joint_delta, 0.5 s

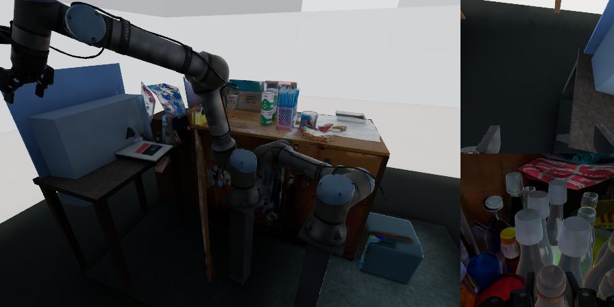R joints -21 -184 -69 42 84 4, 449 521 250, 43 77 -47, 87 -49 0, 32. L joints 68 -105 -55 -86 72 40, -538 649 1045, -23 46 -86, 92 40 -3, 88. Camera -753 -248 1201, 74 50 -45, 56 -83 0

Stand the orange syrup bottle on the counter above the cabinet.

R501499503500495500468
